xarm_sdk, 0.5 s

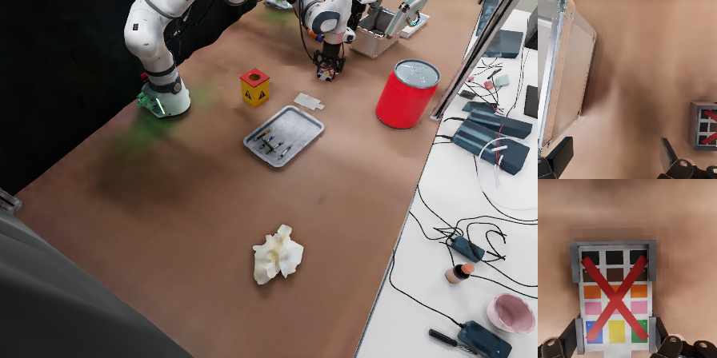R 467 7 16, -1 0 -100, 100 2 -1, 77. L 482 214 113, 0 0 -100, 2 -100 0, 87. Camera 841 -1129 868, -29 48 -83, 86 52 0
right.set_servo_cartesian([467.3, 7.2, 16.1, -179.5, -0.2, 91.3])
right.set_gripper_position(746)
left.set_servo_cartesian([481.9, 214.4, 113.1, -179.9, 0.3, 1.3])
left.set_gripper_position(848)

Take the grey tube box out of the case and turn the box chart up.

right.set_servo_cartesian([468.2, 8.3, 12.3, -180.1, -0.1, 91.3])
right.set_gripper_position(850)
left.set_servo_cartesian([481.9, 214.5, 113.1, -179.9, 0.3, 1.3])
left.set_gripper_position(850)
